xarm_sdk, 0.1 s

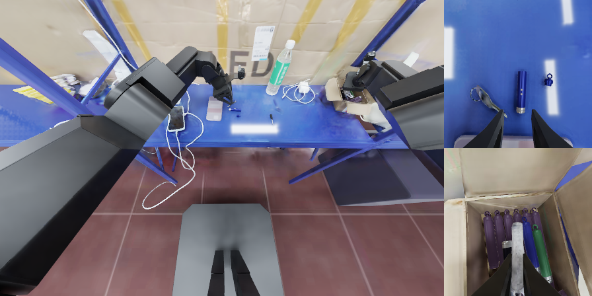R 760 -589 61, 51 -37 -78, -39 -91 17, 11. L 681 -13 59, -1 -51 -86, -100 5 -1, 28. Base. Camera 218 29 446, 49 0 -87, -1 -100 0
right.set_servo_cartesian([760.3, -589.3, 60.7, 167.5, -37.3, -15.4])
right.set_gripper_position(90)
left.set_servo_cartesian([681.3, -12.6, 59.2, -179.3, -30.6, -92.9])
left.set_gripper_position(238)
base.move(0.0, 0.0, 0.0)

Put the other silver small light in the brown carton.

right.set_servo_cartesian([761.3, -588.5, 61.9, 167.5, -37.3, -15.4])
right.set_gripper_position(0)
left.set_servo_cartesian([682.1, -11.4, 54.6, -179.2, -30.5, -92.9])
left.set_gripper_position(241)
